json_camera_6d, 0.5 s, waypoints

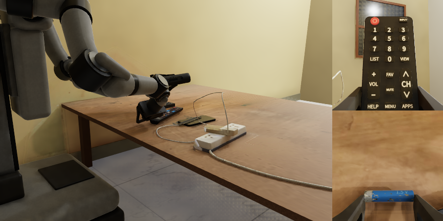R -93 36 1131, -49 56 66, 71 -18 68, 42. L 33 -133 1250, 90 -26 -35, -25 -96 7, 45. Camera 341, 0 -97 -25
{"right": {"position": [-0.093, 0.036, 1.131], "rotation": [-0.506, -0.805, 0.309, 0.709, -0.184, 0.681], "gripper": 0.042}, "left": {"position": [0.033, -0.133, 1.250], "rotation": [0.356, -0.021, 0.934, -0.253, -0.965, 0.074], "gripper": 0.045}}

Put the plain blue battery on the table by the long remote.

{"right": {"position": [-0.088, 0.020, 1.126], "rotation": [-0.494, -0.815, 0.302, 0.714, -0.183, 0.675], "gripper": 0.060}, "left": {"position": [0.032, -0.133, 1.253], "rotation": [0.356, -0.019, 0.934, -0.252, -0.965, 0.077], "gripper": 0.000}}
